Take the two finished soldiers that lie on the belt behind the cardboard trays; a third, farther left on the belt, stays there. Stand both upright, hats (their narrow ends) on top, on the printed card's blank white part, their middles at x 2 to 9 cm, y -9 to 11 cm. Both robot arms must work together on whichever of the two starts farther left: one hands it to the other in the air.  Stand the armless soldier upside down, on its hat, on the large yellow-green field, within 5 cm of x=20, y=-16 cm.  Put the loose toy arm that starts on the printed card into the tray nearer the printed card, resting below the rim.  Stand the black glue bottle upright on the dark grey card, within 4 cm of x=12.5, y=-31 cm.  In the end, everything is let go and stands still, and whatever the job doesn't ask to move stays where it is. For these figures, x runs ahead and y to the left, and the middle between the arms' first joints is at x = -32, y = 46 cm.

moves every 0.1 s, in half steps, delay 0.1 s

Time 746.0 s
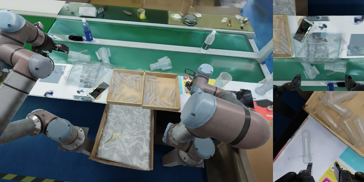C559 R604736385507600504446500584046 L396650402506589545401501511087

R508516458493492511500
R508518458493492511500
R509518460493494509500
R507522463493494509500
R507524463493494509500
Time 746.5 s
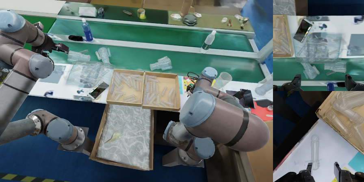C559 R606738379502600501442500582046 L396650403506589545401501511087

R507524465495494509500
R504530473497494507500
R503536481497496505500
R501538490
R499542494
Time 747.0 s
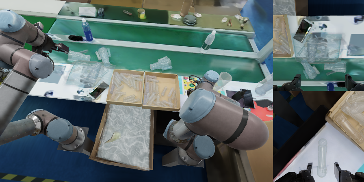C559 R607743375498600498440500580046 L396650402506589545401501511087

R499546496
R500544498
R500540498
R500534500
R500528500
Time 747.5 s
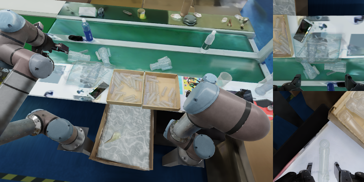C559 R607749374498600498440500580046 L396650402506589545401501511087

R500522500
R500516500500500500460
R500510500500500500460
R500506500500500500460
hold
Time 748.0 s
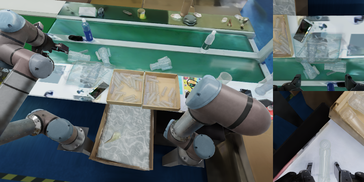C559 R607752374498600498440500580040 L396650403506589545401501511087

R500502500500500500464
R500500500500500500478
R498500500500500500478
R498500500500500500478
R498488500
R498476500
R498472500
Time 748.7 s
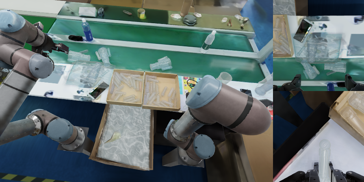C559 R607752374498600498440500580022 L396650403506589545401501511087

R500462502
R498458502
R498460502
R497458505
R497456505500498500490
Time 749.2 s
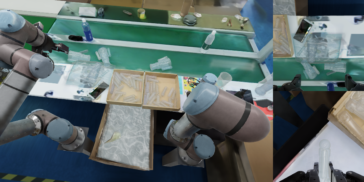C559 R606747374498600498440500580022 L396650403506589545401501511087

R497460505
R495458507
R495456507502496500490
R495460507
R493458509
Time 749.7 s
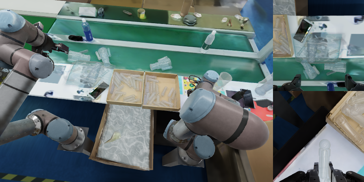C559 R606741375498600498439500579021 L396650403506589545401501511087

R493456509
R493460509
R495470507
R497480505
R496488503
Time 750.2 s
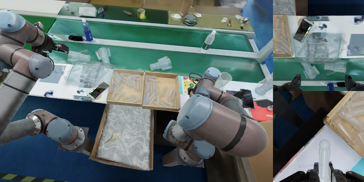C559 R605736376498600498438500579021 L396650403506589545401501511087

R498492502
R498496502
hold
hold
hold
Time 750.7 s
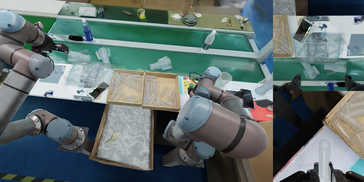C559 R605735376498600498438500579021 L396650403506589545401501511087

hold
R500500500500498500480
R500500500500498500480
R491496520500498500480
R464486576
R416478649498496500490
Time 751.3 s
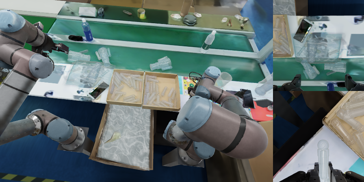C559 R605735377498600499438500578020 L396650403506589545401501511087

R349480717498492500490
R361486689498494500490
R309498707500492500490
R349504647
R320514645
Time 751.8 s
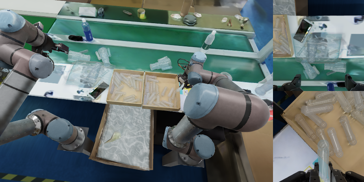C559 R587732403498600498435500576020 L396650403506589545401501511087

R337516616500496500490
R374516582
R415512552
R453508527
R478504513
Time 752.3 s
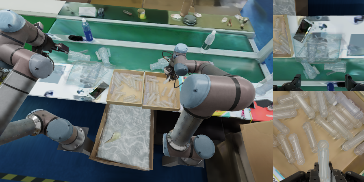C559 R566733419498600498434500575020 L396650403506589545401501511087

R489504506
R494502503
hold
hold
hold
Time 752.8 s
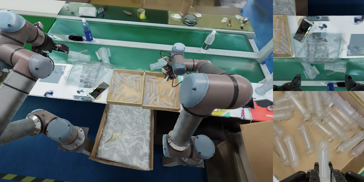C559 R564734420498600498434500575020 L396650403506589545401501511087

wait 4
R502512500
R500522500
R498534502
R497542505
R497546505
R495548505
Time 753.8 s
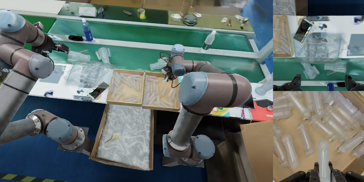C559 R564737420498600498434500575020 L396650403506589545401501511087

R495550505
R494550503500498500490
R494550503
R496550503
R496544501
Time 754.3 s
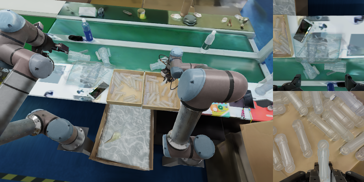C559 R563744421498600498433500575020 L396650403506589545401501511087

R498538500
R498530500
R498524500
R498518500
R498512500
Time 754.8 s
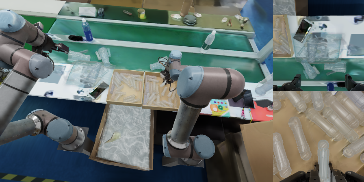C559 R563749421498600498433500574020 L396650403506589545401501511087

R498510500500500500526
R498506500500500500526
R498504500500500500526
R498504500500500500526
R498502500500500500523
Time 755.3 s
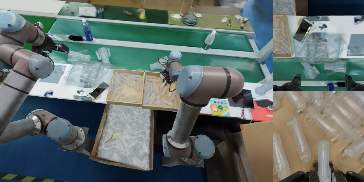C559 R563751421498600498433500574030 L396650403506589545401501511087

R498502498500500500507
R498492498
R500480498
R500470500
R500460502
R499456506
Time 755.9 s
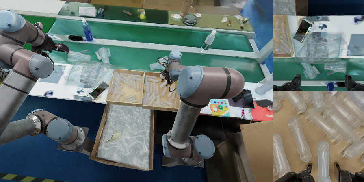C559 R563750421498600498433500574045 L396650403506589545401501511087

R497454510
R496454513
R494456515
R492456517500500500540
R493458519500500500540
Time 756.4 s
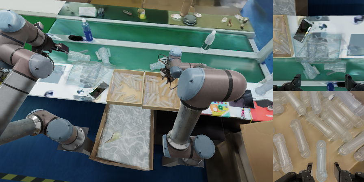C559 R563744422498600498433500574045 L396650403506589545401501511087

R491458521500500500540
R491458523500500500540
R494468517500500500532
R496476513500500500517
R497484508
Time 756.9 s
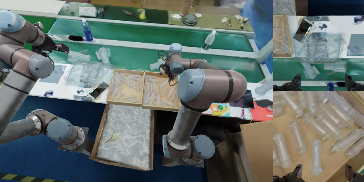C559 R561738425498600497433501574085 L396650403506589545401501511087

R499490504
R500492502
R500494502
R500494502
hold
